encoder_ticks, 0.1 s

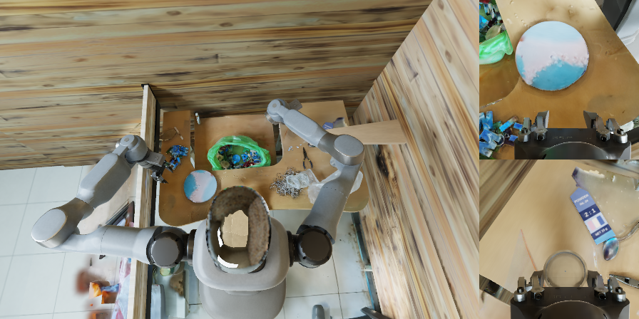R joints -154 -61 107 69 156 17 82, 634 -279 86, 22 -42 -88, -88 -47 0, 60. L joints 131 5 -93 -110 -11 6 79, 335 348 125, -6 -20 -98, -96 29 0, 54. Camera -50 -11 1258, 39 2 -92, 1 -100 -2
301,1350,3262,2830,3828,2246,2976,60,3539,2107,990,799,1923,2121,2947,54

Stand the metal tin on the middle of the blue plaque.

304,1352,3263,2831,3827,2245,2976,46,3539,2107,990,799,1923,2121,2947,55
